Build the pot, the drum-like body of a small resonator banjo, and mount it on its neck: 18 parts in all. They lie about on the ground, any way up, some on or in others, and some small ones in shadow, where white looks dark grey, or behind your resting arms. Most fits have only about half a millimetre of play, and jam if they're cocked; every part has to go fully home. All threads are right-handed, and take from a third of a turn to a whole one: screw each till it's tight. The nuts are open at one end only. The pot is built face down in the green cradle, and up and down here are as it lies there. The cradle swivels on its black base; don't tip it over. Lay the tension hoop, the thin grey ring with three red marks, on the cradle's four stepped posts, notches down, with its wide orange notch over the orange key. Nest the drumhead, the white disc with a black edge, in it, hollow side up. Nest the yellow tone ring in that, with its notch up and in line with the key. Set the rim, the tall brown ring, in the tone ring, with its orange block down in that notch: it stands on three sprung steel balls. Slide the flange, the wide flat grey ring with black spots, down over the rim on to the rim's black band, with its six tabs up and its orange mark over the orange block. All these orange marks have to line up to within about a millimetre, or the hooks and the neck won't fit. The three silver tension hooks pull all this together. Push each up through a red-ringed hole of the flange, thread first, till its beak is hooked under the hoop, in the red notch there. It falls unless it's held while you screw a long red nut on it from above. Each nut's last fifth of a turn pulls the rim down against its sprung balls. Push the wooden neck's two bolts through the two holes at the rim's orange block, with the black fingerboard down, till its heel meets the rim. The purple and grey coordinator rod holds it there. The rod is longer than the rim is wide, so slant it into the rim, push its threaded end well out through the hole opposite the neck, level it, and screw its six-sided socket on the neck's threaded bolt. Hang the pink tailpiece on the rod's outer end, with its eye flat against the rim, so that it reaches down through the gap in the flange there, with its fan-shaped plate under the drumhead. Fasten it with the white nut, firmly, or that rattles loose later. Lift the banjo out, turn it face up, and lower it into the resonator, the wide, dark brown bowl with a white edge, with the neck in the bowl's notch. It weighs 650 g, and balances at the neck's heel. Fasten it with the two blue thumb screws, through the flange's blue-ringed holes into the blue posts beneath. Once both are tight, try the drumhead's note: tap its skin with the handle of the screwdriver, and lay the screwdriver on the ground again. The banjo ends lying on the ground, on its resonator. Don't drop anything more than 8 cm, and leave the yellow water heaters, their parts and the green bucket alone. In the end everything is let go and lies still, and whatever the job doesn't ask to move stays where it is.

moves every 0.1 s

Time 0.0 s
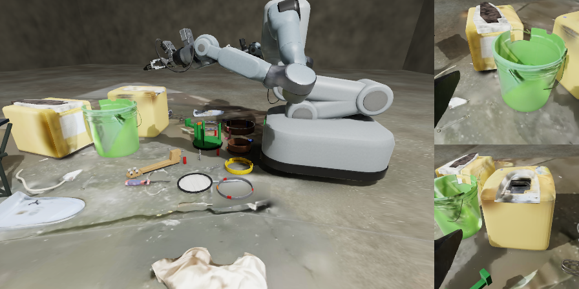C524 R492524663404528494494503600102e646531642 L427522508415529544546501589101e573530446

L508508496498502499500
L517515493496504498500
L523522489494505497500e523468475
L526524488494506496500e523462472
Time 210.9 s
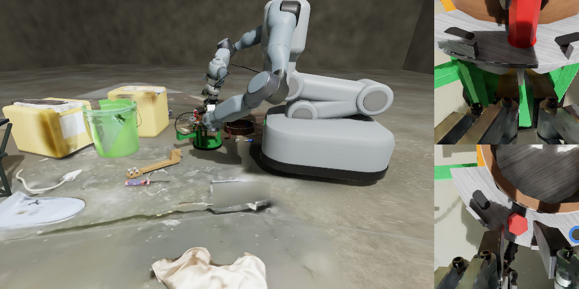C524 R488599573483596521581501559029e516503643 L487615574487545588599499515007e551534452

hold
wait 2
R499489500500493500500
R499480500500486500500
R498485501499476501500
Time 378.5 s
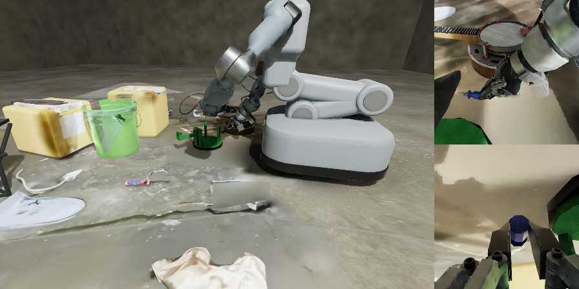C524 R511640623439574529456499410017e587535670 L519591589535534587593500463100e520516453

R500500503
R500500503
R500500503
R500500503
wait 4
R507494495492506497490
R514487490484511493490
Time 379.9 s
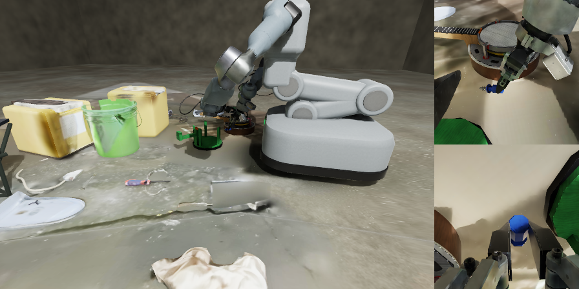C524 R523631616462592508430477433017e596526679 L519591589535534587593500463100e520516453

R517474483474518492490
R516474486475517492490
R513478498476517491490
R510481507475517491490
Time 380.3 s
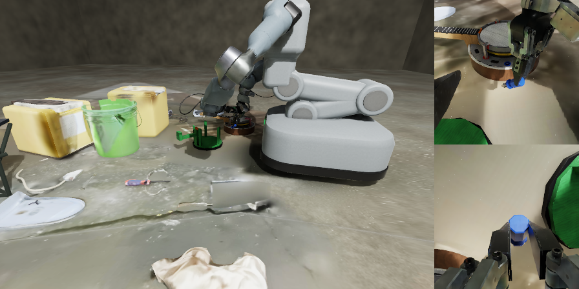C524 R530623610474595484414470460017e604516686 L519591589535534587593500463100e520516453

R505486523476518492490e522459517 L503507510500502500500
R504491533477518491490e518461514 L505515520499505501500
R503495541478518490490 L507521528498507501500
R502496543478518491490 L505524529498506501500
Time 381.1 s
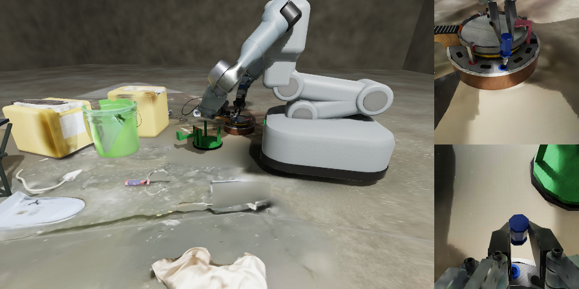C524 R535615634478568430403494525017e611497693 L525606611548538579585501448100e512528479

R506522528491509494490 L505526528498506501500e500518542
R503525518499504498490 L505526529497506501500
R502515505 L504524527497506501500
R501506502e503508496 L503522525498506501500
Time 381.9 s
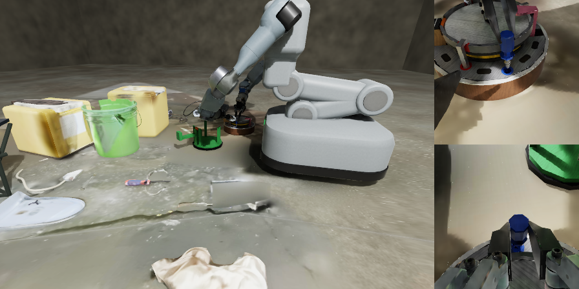C524 R536621640476565428405499531017e612504690 L528617625556542572579500439100e511535501

L499501499
hold
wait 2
R500502501
R500504502
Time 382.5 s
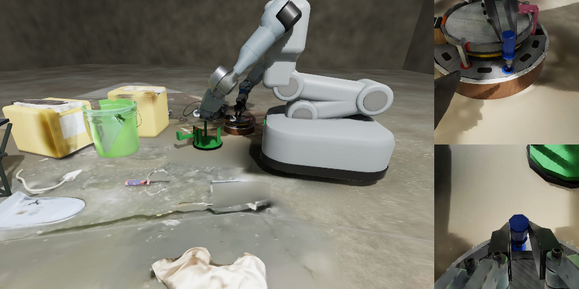C524 R536622640476565428405499531017e612504690 L527617625556542572579500439100e511535501

R500505501
R499505501
R499505500
R499505500
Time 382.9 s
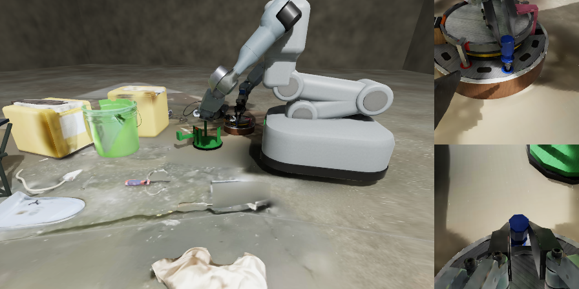C524 R536625640476566428405499531017e612506689 L527617625556542571579500439100e511535501

R499503500
hold
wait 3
R500501499
R500503498
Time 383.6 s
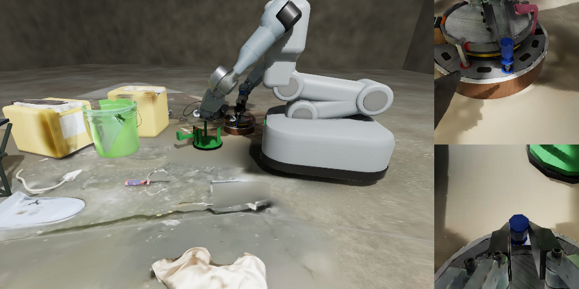C524 R536625640476565428405499531017e612507689 L527617625556542571579500439100e511535501

R500505499
R500505500
R500503501
hold
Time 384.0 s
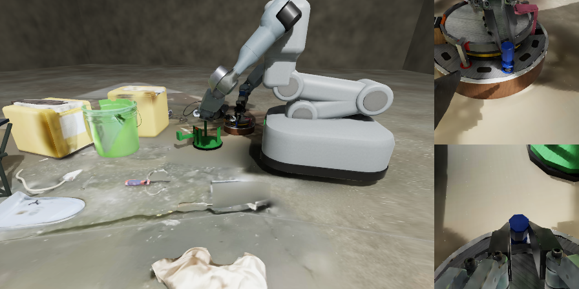C524 R536627640476565428405499531017e611508688 L527617625556542571579500439100e511535501

hold
hold
R500500499500500500514
R500500499500500500509
R500500500500500500507
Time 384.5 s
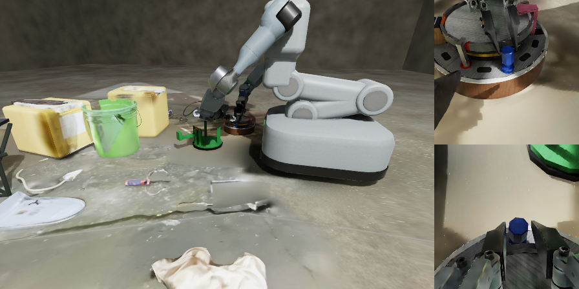C524 R536627640476565428405499531025e611508688 L527617625556542571579500439100e511535501

hold
hold
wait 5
R503491509500498500500
R507482519501497500500
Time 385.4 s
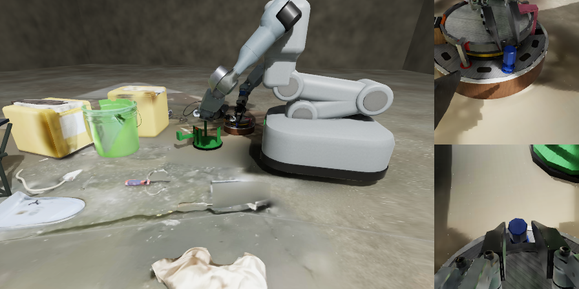C524 R537625642478565428404499529026e611507689 L527617625556542571579500439100e511535501

R505482519508485500500
R503487509512473499500
R493488499514466501506
R492491497516463502506
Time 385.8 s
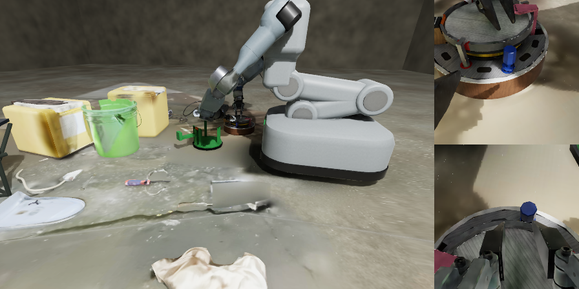C524 R540621646506578438401499489028e605505691 L527617625556542571579500439100e511535501

R491491493516462505505
R491492493515461507500
R494493492514461509500
R494494491513461511500
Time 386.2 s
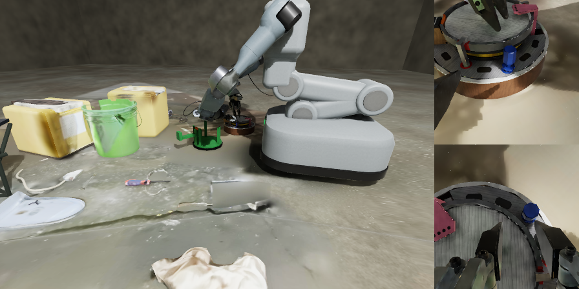C524 R538620646524590464418499443031e598509690 L527617625556542571579500439100e511535501

R497495491512460512500
R497495490510460512500
R499496490506464510500
R499497490503468507500e490491505
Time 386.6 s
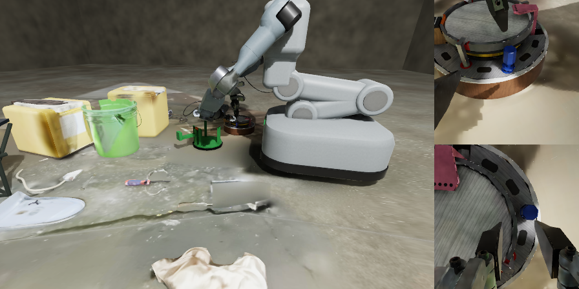C524 R537619644520598493466500406031e594510690 L527617625556542571579500439100e511535501

R499499492501472505500e479479511
R500499496501473504500
R501499500501477502500
R501499500500481501500
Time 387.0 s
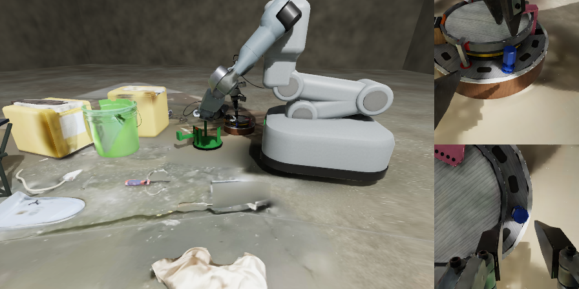C524 R537619642516599499500499400031e583500694 L527617625556542571579500439100e511535501

R499499502501482501500
R501499501501482501500
R500500498500479501500
R500500499500476500500
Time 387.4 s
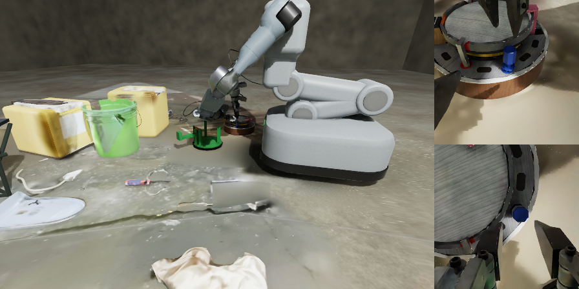C524 R536619641513599504528500404031e570489694 L527617625556542571579500439100e511535501

R500500500501473500500e452469493
R500500500501472500500
R501501499501467499500
R501503497500462499500e453477481
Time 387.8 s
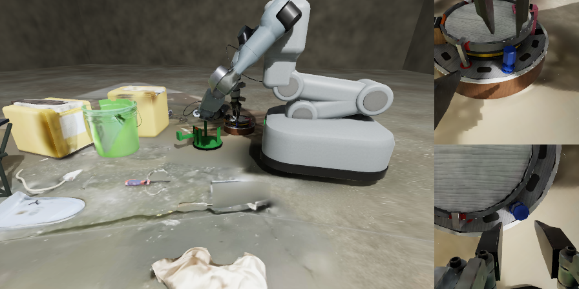C524 R535620640510599509562501421031e554481691 L527617625556542571579500439100e511535501

R501502498500466499500
R503501500501474499500
R503501499500487499500
R503500499500496499500e488493493
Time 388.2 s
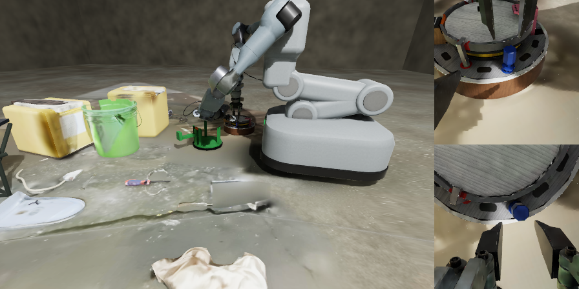C524 R535620640507599513586500450031e543475685 L527617625556542571579500439100e511535501

Re492494495
hold
hold
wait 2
R501507500500502500500
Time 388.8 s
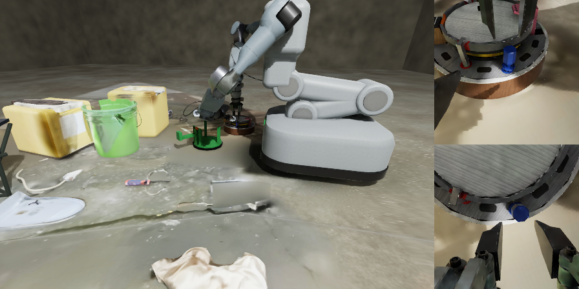C524 R535621640507599513586500450031e540474683 L527617625556542571579500439100e511535501

R502512501500503500500
R502511501e485499490
R501508501e480494486
R499507504
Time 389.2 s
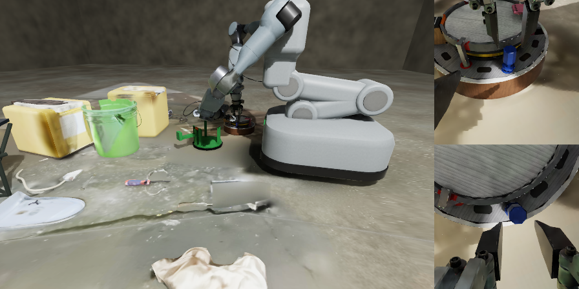C524 R536624639507599512585500448031e536475680 L527617625556542571579500439100e511535501

R501508505
R501507503500501500500e484496487
R502507502e479494483
R499507505
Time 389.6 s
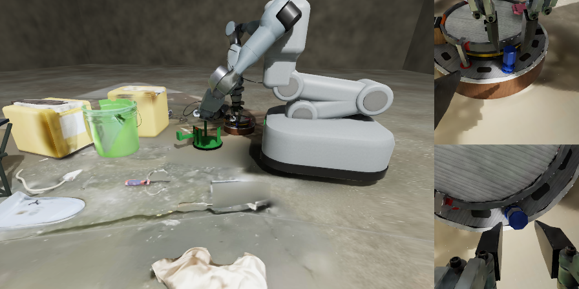C524 R536627640507599512585500447031e531474675 L527617625556542571579500439100e511535501

R500506504
R501504502e492499492
R501502501e493498493
R499500502500500500494
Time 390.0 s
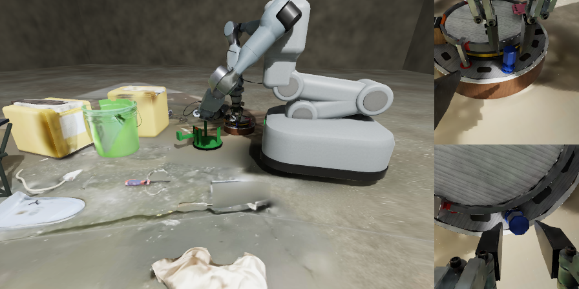C524 R537628640507599512585500447031e528474673 L527617625556542571579500439100e511535501

R499500502500500500494
R500500501500500500489
R500500501500500500489
R500500501500500500489
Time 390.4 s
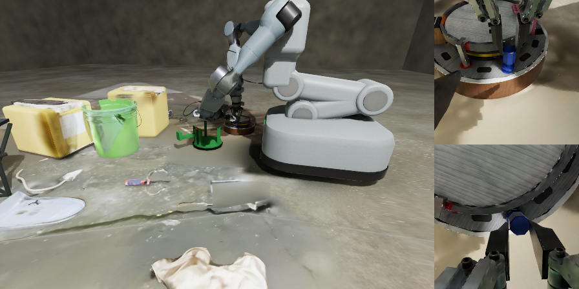C524 R537628640507599512585500447019e528474673 L527617625556542571579500439100e511535501

R500500501500500500489
R500500501500500500491
R500500501500500500494
R500500501500500500494
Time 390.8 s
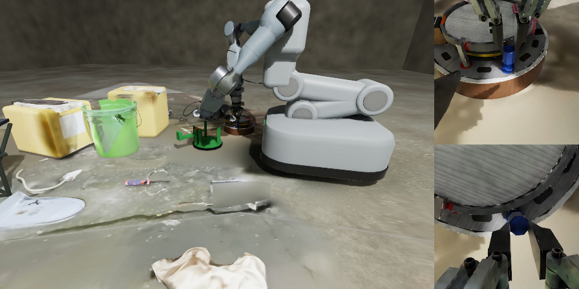C524 R537628640507599512585500447018e529474673 L527617625556542571579500439100e511535501

R500500500500500500504
R500500500
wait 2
R499501500500510500500
R499501500500519500500
R498501500500524500500e508503507
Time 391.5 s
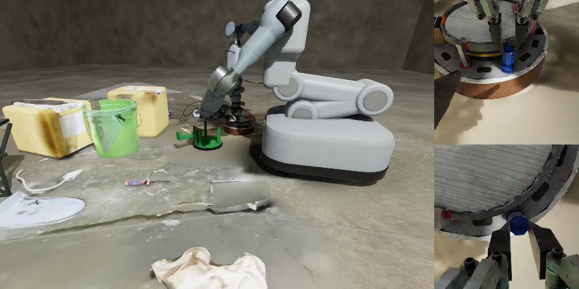C524 R537628640510599510574500433018e531474676 L527617625556542571579500439100e511535501

R498501500500525500500e507502506
R498501500501525500500
R498501500501526501500
R498501500500526501500
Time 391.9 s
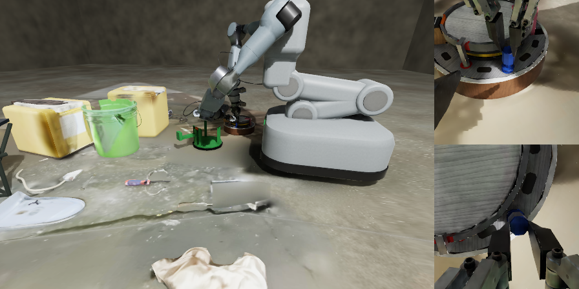C524 R536628640513599507545500410018e536476680 L527617625556542571579500439100e511535501

R498501501500525500500
R498501501500525500500
R498501501500526501500
R498502501500526501500
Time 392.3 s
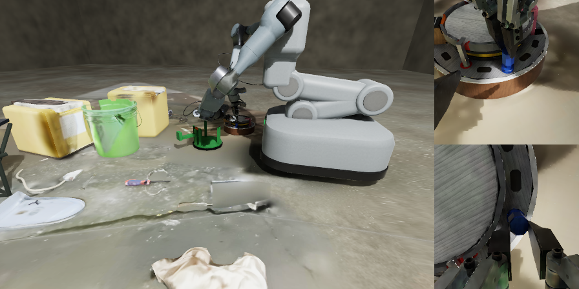C524 R536628640514599501509500400018e542477684 L527617625556542571579500439100e511535501

R499502501501526500500
R499501501501526500500
R499501502500525500500
R499501502500525500500e523508511
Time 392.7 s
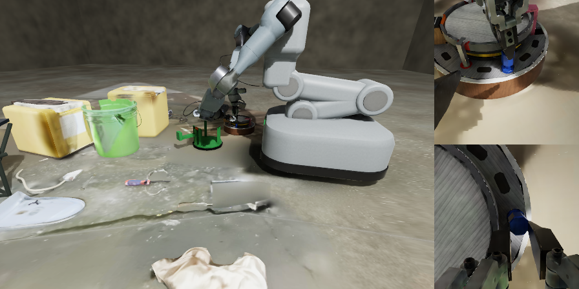C524 R536629640514599496472500404018e549479688 L527617625556542571579500439100e511535501

R499501502500526500500e524509511
R500502501500526500500
R500502501501526500500
R500501501501526500500
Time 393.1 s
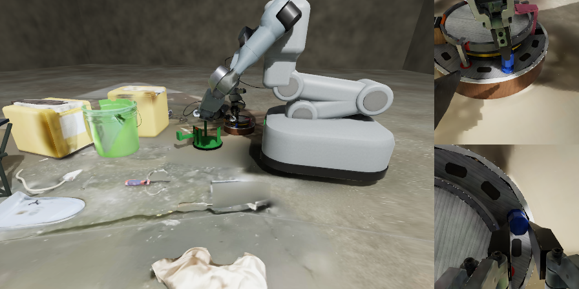C524 R536629640512599491438500421018e557482692 L527617625556542571579500439100e511535501

R500501501500526500500
R501501501500526500500
R501501501500526500500e524508506
R501501500500525500500e524509506
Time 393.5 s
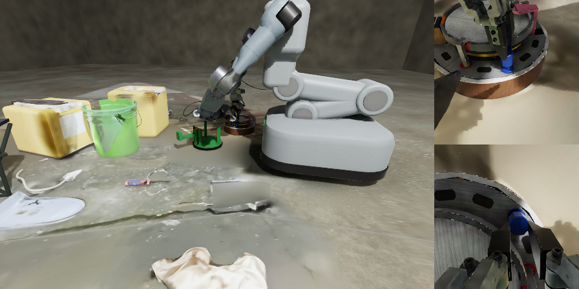C524 R536629641507599488414500449018e565484694 L527617625556542571579500439100e511535501

R501501500500526500500
R501501500500526500500
R501501499500525500500
R501501499500525500500
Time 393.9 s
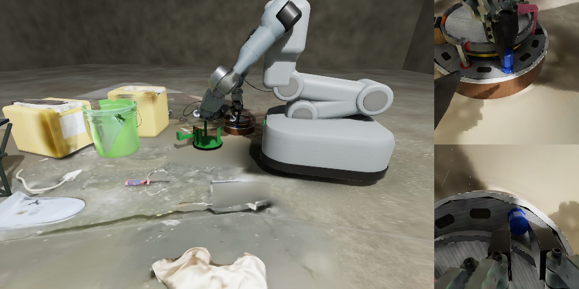C524 R536629641503599486401500484017e572486696 L527617625556542571579500439100e511535501

R501501499500526500500
R501501499500526500500
R501501499500525500500e519508501
R501501499500525500500e519508501
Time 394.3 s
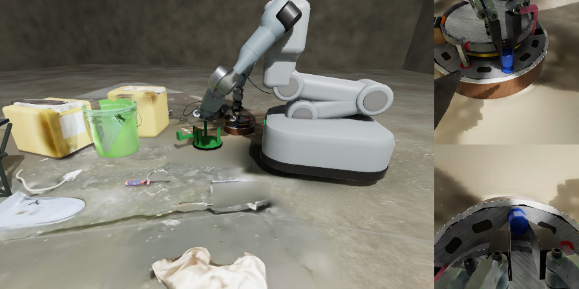C524 R536629641497599486402501522017e579488697 L527617625556542571579500439100e511535501

R501501498500526500500
R501501498500525501500
R500501499500525501500
R500501499500525500500
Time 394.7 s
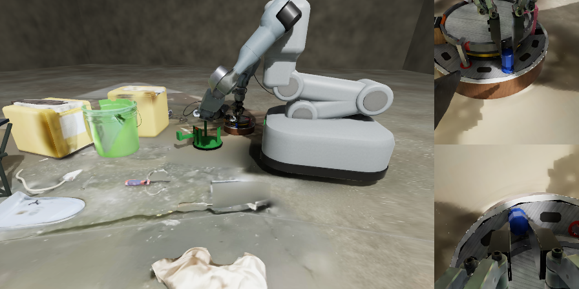C524 R536630641492599488417500556018e584490697 L527617625556542571579500439100e511535501

R500501499500525500500
R500501498500524500500
R500501498500523500504
R499500498500513501500
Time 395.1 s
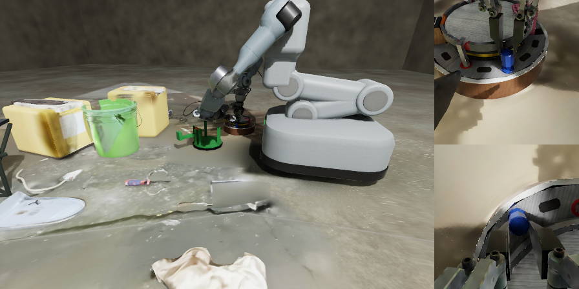C524 R536630641489599492440500580019e587492697 L527617625556542571579500439100e511535501

R499500499499503501500
hold
hold
hold
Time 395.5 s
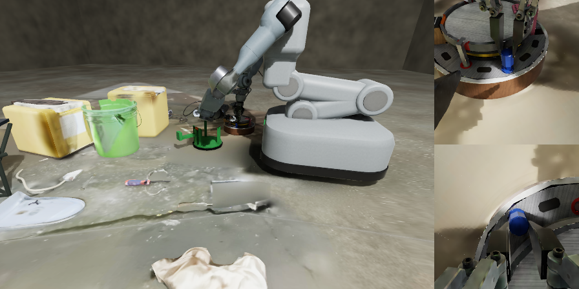C524 R536630641489599491441500581019e588492697 L527617625556542571579500439100e511535501

hold
R500500499500500500514
R500500499500500500506
hold
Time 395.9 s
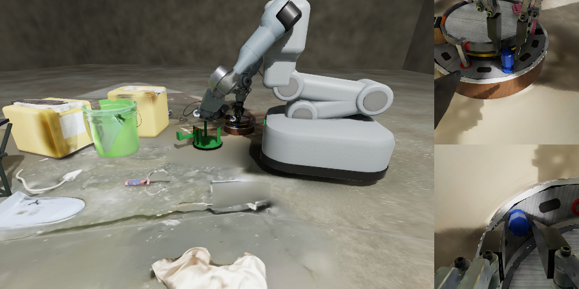C524 R536630641488599491441500581026e588492697 L527617625556542571579500439100e511534500

hold
hold
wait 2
R500491499 L492499488499501504500
R500482499 L484498476497502507500
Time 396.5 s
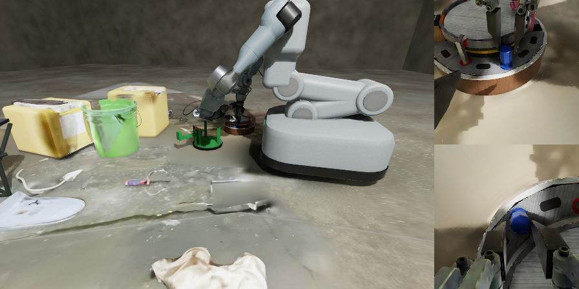C524 R537628640489599491441500581025e588492697 L526617621555545570578501438100e510533498

R494477502502506500500 L475496464495504510492
R489477503504513500500 L473494460494505512492
R481484503506520501509 L472493457494505513489
R478490504508525500509 L472493456494506512494
